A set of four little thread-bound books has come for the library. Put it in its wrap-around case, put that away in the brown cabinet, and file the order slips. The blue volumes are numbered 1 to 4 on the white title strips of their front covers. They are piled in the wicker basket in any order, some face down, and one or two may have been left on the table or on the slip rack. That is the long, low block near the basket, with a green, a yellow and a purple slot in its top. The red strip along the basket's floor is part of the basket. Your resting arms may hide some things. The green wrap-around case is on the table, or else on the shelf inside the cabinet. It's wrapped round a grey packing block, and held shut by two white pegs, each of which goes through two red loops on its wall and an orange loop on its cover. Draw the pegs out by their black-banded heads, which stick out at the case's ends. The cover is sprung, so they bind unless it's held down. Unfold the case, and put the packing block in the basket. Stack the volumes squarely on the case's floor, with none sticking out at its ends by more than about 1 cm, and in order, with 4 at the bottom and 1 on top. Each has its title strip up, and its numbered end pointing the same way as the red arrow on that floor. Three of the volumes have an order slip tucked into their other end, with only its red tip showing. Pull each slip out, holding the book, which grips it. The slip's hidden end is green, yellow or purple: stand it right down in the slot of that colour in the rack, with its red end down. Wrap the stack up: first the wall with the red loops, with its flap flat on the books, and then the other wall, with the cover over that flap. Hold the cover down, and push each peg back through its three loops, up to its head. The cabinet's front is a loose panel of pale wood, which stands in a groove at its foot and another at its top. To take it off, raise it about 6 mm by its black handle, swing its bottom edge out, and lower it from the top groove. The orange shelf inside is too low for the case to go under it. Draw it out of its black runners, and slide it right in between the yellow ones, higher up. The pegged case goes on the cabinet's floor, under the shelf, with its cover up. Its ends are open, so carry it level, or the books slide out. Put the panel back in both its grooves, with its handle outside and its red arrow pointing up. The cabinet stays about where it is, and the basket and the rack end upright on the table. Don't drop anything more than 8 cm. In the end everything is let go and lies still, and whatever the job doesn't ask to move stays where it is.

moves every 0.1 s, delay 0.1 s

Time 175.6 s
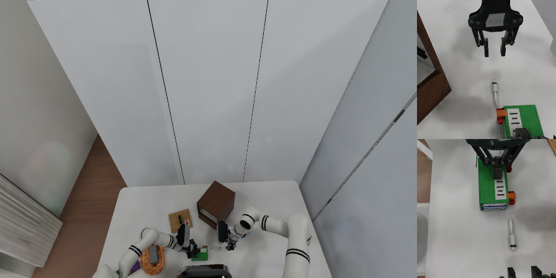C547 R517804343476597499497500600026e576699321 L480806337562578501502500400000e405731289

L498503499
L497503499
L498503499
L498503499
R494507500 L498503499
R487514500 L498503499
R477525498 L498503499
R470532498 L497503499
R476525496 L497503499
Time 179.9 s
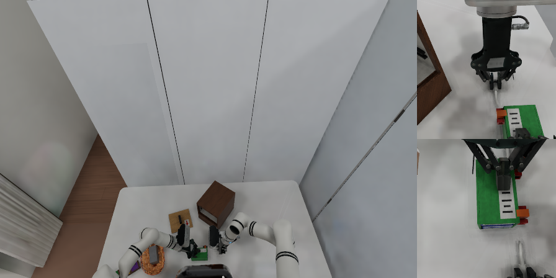C547 R507818343475597499497500600009e567709320 L480806337562578501502500400000e405731289

R502475499500501499492 L497503499
R495482501 L497503499
R489493502 L498503499
R490498499 L498503499
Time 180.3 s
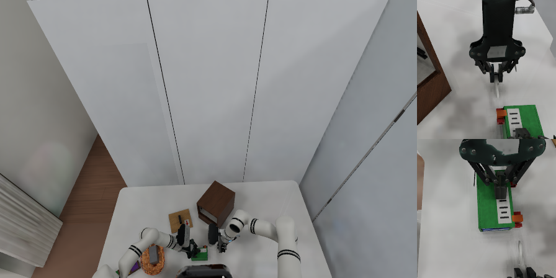C547 R505811343476597500498500600009e568706321 L480806337562578501502500400000e405731289

R495500498 L497503499
L497503499
L498503499
R498500499 L498503499
R498500499 L497503499
L497503499
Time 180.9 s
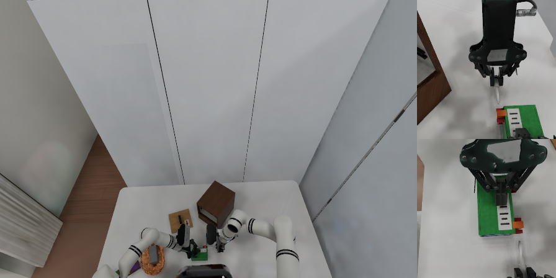C547 R504811343476597500498500600009e566706322 L480806337562578501502500400000e405731289

L498503499
L498503499
L497503499
R498500500 L497503499
R496499500 L498503499
R496499499 L498503499
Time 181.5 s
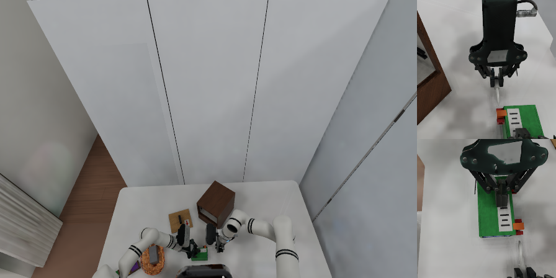C547 R503811343476597499497500600009e566706322 L480806337562578501502500400000e405731289

R496500499 L497503499
R496500500 L497503499
R495500500 L498503499
R494500500 L498503499
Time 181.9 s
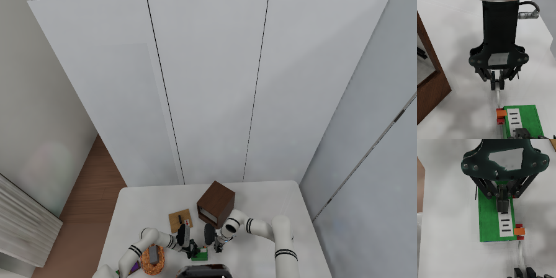C547 R502811343476597499498500600009e564706322 L480806337562578501502500400000e405731289

R494500499 L497503499
R494500500 L497503499
R494500500 L498503499
R494500500 L498503499
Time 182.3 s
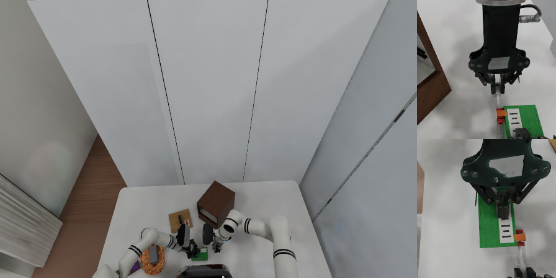C547 R500811342476597499498500600009e562706323 L480806337562578501502500400000e405731289

R494500500 L497503499
R494500500 L497503499
R494500499 L498503499
R493499499 L498503499
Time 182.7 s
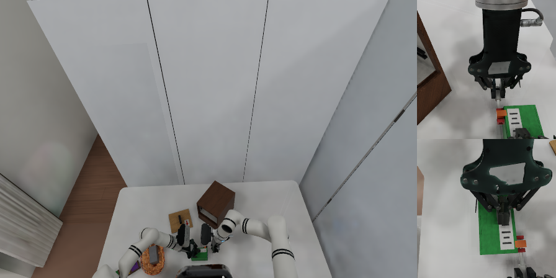C547 R497811342476597499498500600009e560707323 L480806337562578501502500400000e405731289

R494499500 L497503499
R493499500 L497503499
R493500500 L498503499
R493500500 L498503499
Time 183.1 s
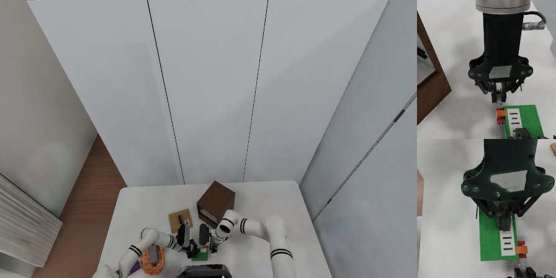C547 R496811342477597499497500600009e558707323 L480806337562578501502500400000e405731289

R493499500 L497503499
R493499500 L497503499
R495499500 L498503499
R497499500 L498503499
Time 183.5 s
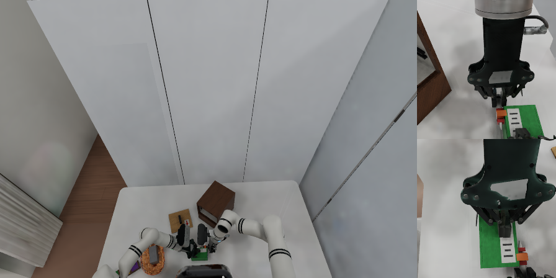C547 R494811342477597499497500600009e557707323 L480806337562578501502500400000e405731289

R497499500 L497503499
R497499500 L497503499
R497499500 L498503499
R497500499 L498503499
R497500499 L498503499
R498500500 L498503499
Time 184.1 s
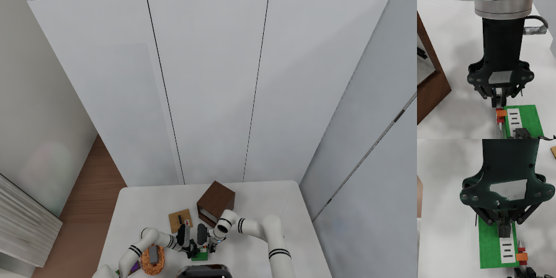C547 R494811342477597499498500600009e557707323 L480806337562578501502500400000e405731289

R498499499500500501517 L498501499
R498499499500500501517 L498498499
R498500500500500501513 L498496499
R504502501 L498495500
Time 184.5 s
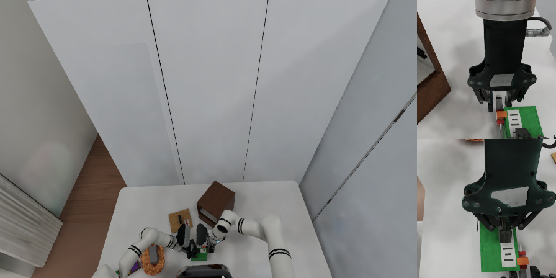C547 R492811342475597499498500600024e557707323 L480806336561579501502500400000e404731289

R503501500 L493489501500500501525
R502501500 L488483502500500503525
R503498500 L465486505501499510520
R503495500 L445492507501500516500
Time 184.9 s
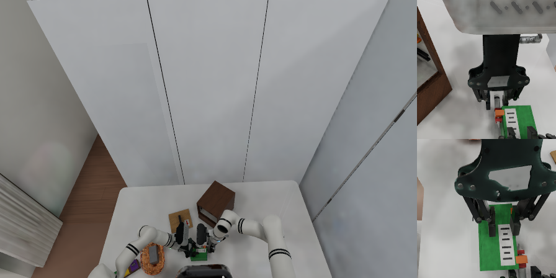C547 R493811342475597499498500600024e557707323 L475800336557582501502499400024e400727291

R503492501 L432497509500500520500
R503492502 L434496509500499520500
R501486501500500503476 L439498508500499518500
R500481500500500505476 L443501507500500517500
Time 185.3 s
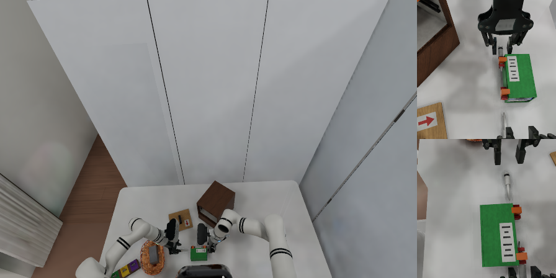C547 R493807341474597499497501600013e561707322 L449799339533594501503500400025e394720293

R484486496500501518487 L468510504500500510500
R467492492500501530500 L491517503500500504500e507509499
R472504490498503527500 L503513500e507510498
R481511492497504519500 L502505499
